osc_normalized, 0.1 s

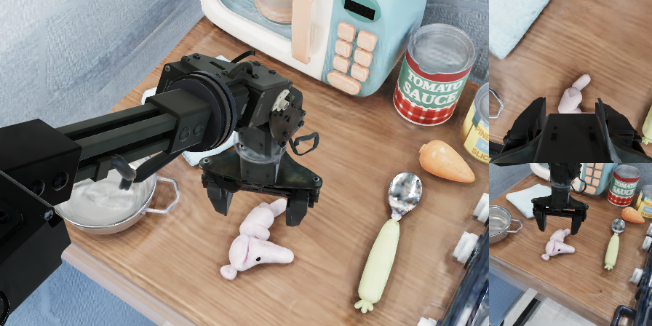R 279 18 45, 2 0 -100, 46 -89 1, 52. Camera 31 -164 574, 43 35 -83, 62 -78 0

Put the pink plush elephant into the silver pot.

[-0.002, -0.001, -0.019, 0.000, 0.000, 0.000, -1.00]
